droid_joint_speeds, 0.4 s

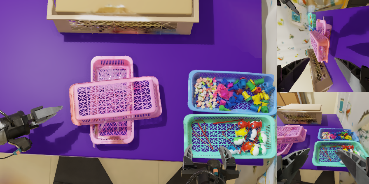R joints -149 -77 93 -131 10 16 0, 255 -209 142, 80 11 -59, 13 -99 -1, 79. L joints 112 -43 -82 -78 95 -41 39, 310 239 90, 51 -77 -38, -11 38 -92, 75. Camera 133 -36 1343, 21 3 -98, 15 -99 0

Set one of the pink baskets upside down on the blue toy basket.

[0.00, 0.00, 0.00, 0.00, 0.00, 0.00, 0.00, 0.00, -0.05, -0.02, 0.03, 0.01, 0.03, 0.00, -0.03, 0.07]
